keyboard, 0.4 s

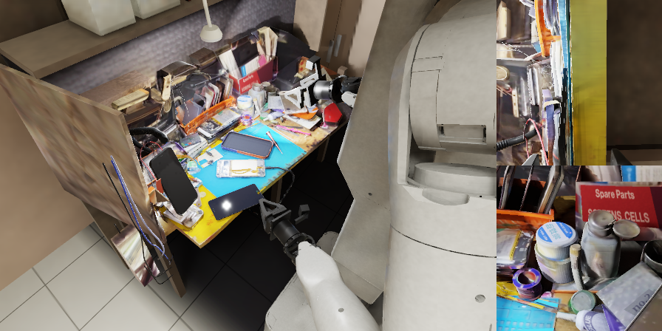R 159 586 886, -70 37 61, 66 1 75, 89. L 45 772 544, -55 2 84, 1 100 -2, 35. Camera 770, 0 74 68, 100 0 0

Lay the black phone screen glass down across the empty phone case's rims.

L> a7 r3 w8
